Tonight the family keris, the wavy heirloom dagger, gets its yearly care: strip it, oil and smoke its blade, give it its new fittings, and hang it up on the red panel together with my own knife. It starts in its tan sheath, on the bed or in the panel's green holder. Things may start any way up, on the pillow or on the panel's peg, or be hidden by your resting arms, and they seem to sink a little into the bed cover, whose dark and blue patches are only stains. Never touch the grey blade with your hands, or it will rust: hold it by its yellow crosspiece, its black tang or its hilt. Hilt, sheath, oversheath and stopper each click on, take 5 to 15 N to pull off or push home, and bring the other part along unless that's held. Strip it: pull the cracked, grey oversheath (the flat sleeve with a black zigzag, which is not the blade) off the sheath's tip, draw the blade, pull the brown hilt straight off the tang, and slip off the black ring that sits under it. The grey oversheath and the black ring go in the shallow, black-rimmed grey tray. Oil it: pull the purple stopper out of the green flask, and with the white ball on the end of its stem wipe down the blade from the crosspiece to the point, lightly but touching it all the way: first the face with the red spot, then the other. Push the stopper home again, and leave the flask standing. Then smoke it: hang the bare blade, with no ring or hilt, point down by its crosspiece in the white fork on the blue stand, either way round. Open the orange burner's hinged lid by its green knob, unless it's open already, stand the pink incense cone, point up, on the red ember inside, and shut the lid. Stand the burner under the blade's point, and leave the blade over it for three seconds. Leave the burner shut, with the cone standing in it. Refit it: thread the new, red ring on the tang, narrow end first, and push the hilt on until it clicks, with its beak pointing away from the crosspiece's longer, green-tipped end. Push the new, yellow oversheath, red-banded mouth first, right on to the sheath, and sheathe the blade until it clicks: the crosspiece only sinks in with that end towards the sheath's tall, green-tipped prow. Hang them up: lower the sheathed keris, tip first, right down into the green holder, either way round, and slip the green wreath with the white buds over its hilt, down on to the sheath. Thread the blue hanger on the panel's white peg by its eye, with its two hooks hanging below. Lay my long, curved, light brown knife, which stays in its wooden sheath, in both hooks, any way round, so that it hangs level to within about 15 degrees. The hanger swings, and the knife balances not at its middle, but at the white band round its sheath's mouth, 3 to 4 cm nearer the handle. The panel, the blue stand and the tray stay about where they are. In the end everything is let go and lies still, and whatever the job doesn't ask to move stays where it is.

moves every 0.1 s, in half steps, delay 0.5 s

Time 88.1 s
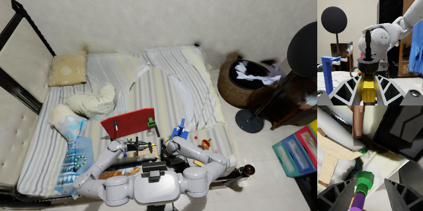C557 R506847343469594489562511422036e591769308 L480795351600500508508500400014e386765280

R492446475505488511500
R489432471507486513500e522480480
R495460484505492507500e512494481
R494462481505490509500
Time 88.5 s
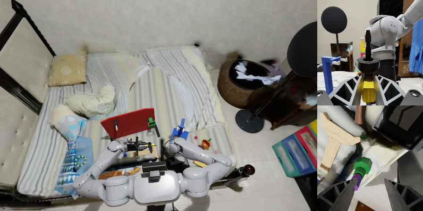C557 R504837337464593489566517427036e596765306 L480795351600500508508500400014e386765280

R490446477507488511500
R488432475509486513500
R493460485505490509500
R500488498522460506500
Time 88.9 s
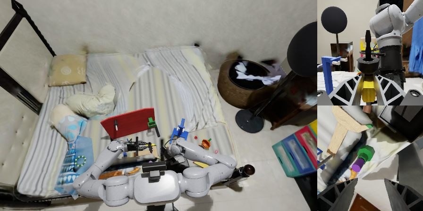C557 R503827333459590490570525433036e599762303 L480795351600500508508500400014e386765280

R500500500539426508500
R502502502545414508500
R502502502545416508500
R502502502545416510500
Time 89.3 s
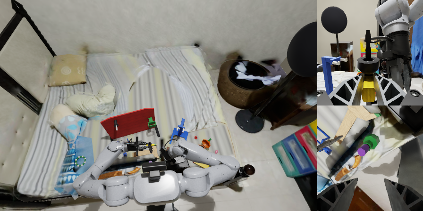C557 R501816328453588490573533441036e602759302 L480795351600500508508500400014e386765280

R502502498545414510500
R504502500545414508500
R502502498543416508500
R500502498543416508500e507452537
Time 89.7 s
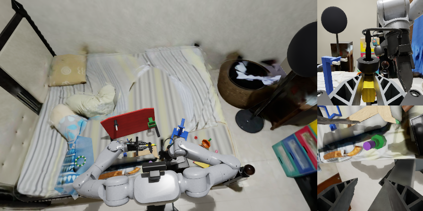C557 R500816329453588490588547503036e603757302 L480795351600500508508500400014e386765280

R506502499548410506500e506434545
R501474508539430510500e509436535
R495446514529450513500e510442523
R490432519521470514500
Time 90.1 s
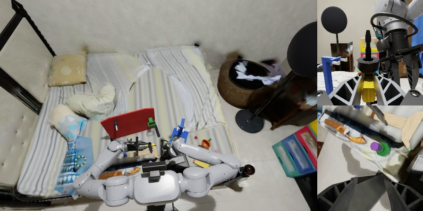C557 R500816329452587491561541568036e603754304 L480795351600500508508500400014e386765280

R483432527517482514500
R481434530515484515500
R481436532515484515500
R482444543515486513506
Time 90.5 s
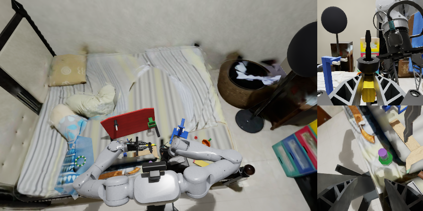C557 R498812329449585489523525594036e604747309 L480795351600500508508500400014e386765280

R479448552515488513506e494474524
R479452552515488513500e492474525
R489468537511492507500
R489476533509494507506
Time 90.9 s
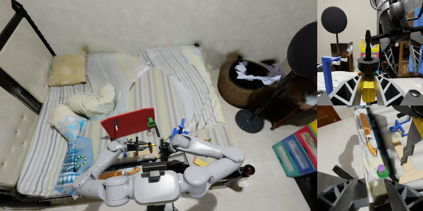C557 R495798333441580491508517598036e605741311 L480795351600500508508500400014e386765280

R487478529507492507506
R489478529505494507500
R492480525506496505500
R494486522506496505500
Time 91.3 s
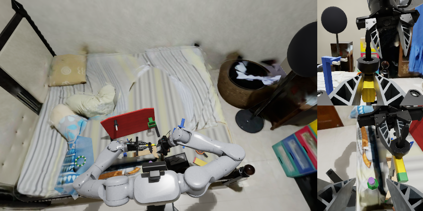C557 R491789342435576493499508600042e604737314 L480795351600500508508500400014e386765280

R493488515504496504500
R495492514
R495492512502498502500
R497494510
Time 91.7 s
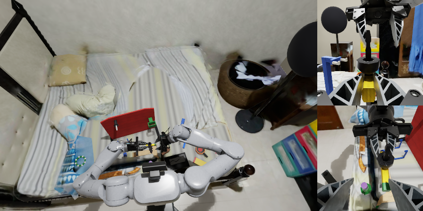C557 R489785347432573493495504600047e602736316 L480795351600500508508500400014e386765280

R497494510504498502500
R497494510
R497494510
R497496506
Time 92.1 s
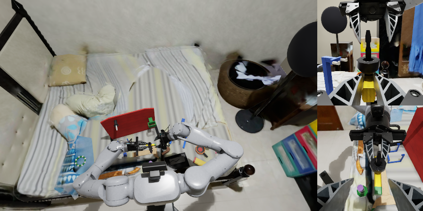C557 R488783349431572493492502600047e602736317 L480795351600500508508500400014e386765280

hold
hold
hold
R480518500
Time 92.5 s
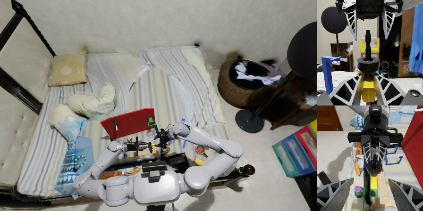C557 R488782351430571494491500600047e601736318 L480795351600500508508500400014e386765280

R462536501498502498500
R458544494
R463538491
R474528494
R482522494
R492514497500500500460
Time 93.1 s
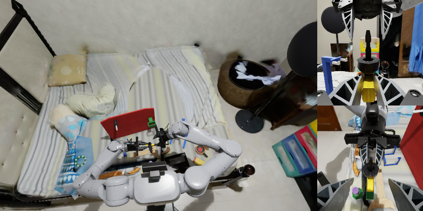C557 R484784352430571495493500600047e599737320 L480795351600500508508500400014e386765280

R498508498500500500460
R500504500500500500465
R502502500500500500470
R502502498500500500470
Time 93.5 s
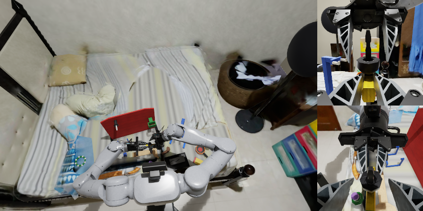C557 R478790351430571494492501600041e595741324 L480795351600500508508500400014e386765280

R500502498500500500470
R500482500
R500462500
R500448500
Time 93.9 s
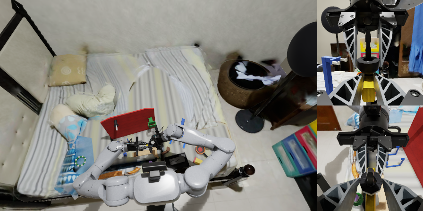C557 R478790351430571494492500600030e595741325 L480795351600500508508500400014e386765280

R500446500
R500446502e501468506
R500446502e501464506
R500468502
R502490502
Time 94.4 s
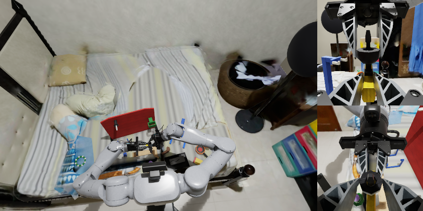C557 R478785351430571494492501600030e595739325 L480795351600500508508500400014e386765280

hold
hold
hold
R524516484498502500490
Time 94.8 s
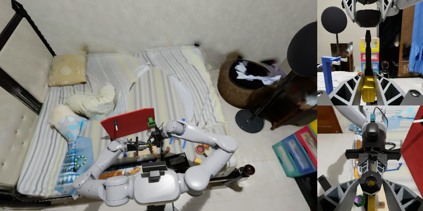C557 R478775351430571494492500600030e596735326 L480795351600500508508500400014e386765280

R547528472500504500490
R561538467500508498490
R544528478498506498490
R536536481498506500490
R538548479500508500490
R547560472498510500490
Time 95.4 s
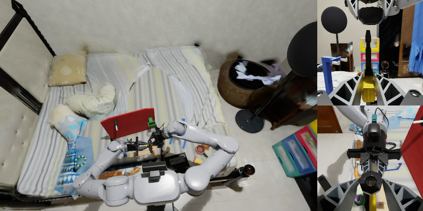C557 R482777348430571495493500600030e598734322 L480795351600500508508500400014e386765280

R534544479498506500490
R532548483496506498490
R532556483498506500490
R536566475498508500490
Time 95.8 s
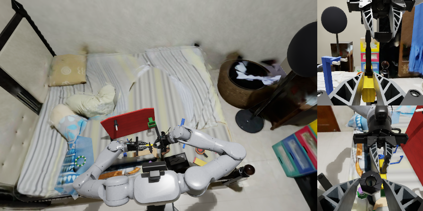C557 R490784344430571499498500600030e605734312 L480795351600500508508500400014e386765280

R526548480498506500490
R524550482498506500490
R526560484500506500490
R532572479496508498490
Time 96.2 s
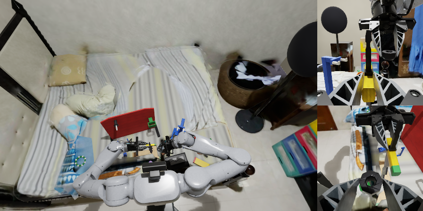C557 R497796340430571502502500600030e609734303 L480795351600500508508500400014e386765280

R525552486496506498490
R523552486498506500490
R525562488500508500490
R530574481496508498490
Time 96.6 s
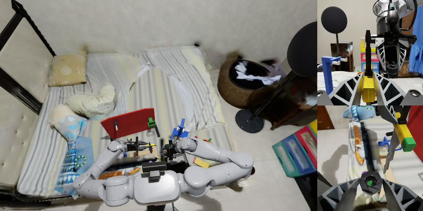C557 R501805337429571504505499600030e611734299 L480795351600500508508500400014e386765280

R521552486496506498490
R517554486498506500490
R519562488500506500490
R526576480498506500490
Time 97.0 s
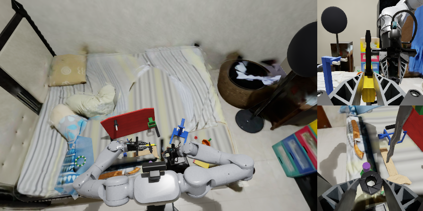C557 R506816335430571508510499600030e611734297 L480795351600500508508500400014e386765280

R517554486498504500490
R517556486496506498490 L526500502500500502490
R517562488500506500490 L550500505500500504490
R522574482498506500490 L568492502500502504490
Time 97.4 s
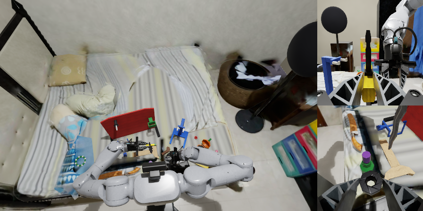C557 R511829333430571511515499599030e611737296 L480795351600500508508500400014e386765280

R515554485 L548492500
R513554487498504500490 L548492500502502502490
R515564487500506500490 L558498503502500504490
R520578482498506498490 L568492500502502504490
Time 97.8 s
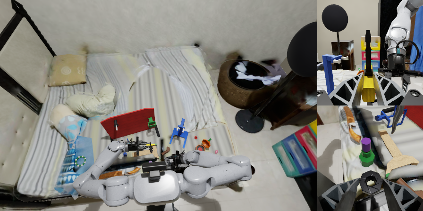C557 R514838331431571513518499598030e610740298 L484795352600502509509500400014e387766281

R511554485 L548492498
R509554487498504500490 L552492501500502502490e525526512
R511564491 L566498504500500504490e535532517
R513572485498504500490 L572490503500500502490
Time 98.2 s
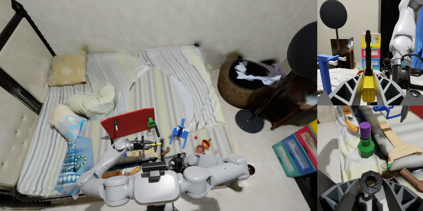C557 R518852329431571516523500597030e608745300 L496795353599507510510500400014e390769284

R507568489 L542492498
R501568490 L516492497
R499552494e472534520 L504496498
R496536496e478524516 L504498498
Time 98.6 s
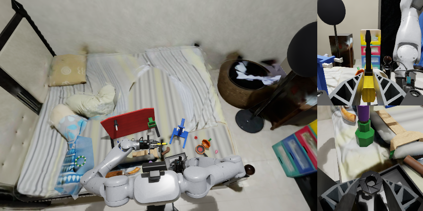C557 R520861328432571518525500597030e605751302 L505795354599510510510500400014e394772287

R498518500500500498514 L504498498
R498506502502500500506 L504498498
R498502498500500500505 L504498498
L504498498
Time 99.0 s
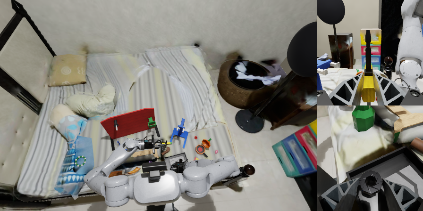C557 R521874326432571518527501596030e601758304 L510795354599511509509500400014e397775289

hold
hold
hold
R502472498
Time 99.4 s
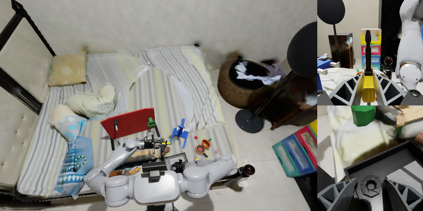C557 R521876327432571519526500596037e599760306 L510795354599511509509500400014e397775289

R506440499
R508450503
R511450507
R510436505500500502500
R511422509502500504500
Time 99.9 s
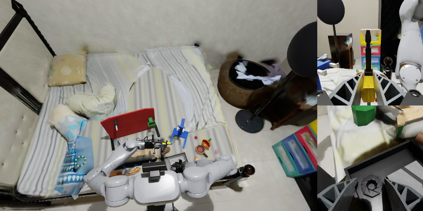C557 R521872326432571518526501596037e601758305 L510795353599511509509500400014e397775289

R511446513
R507448515501500506500
R501434516499498510500
R500424520499498510500
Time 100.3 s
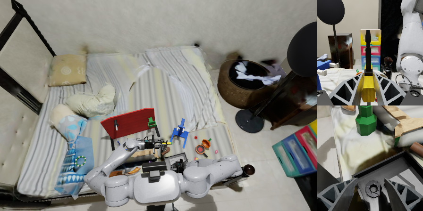C557 R522861326431571517526502597037e606750302 L510795353599511509509500400014e397775289

R502446518501500506500
R502446518501500506500
R499434516499500510500
R498424522499500510500
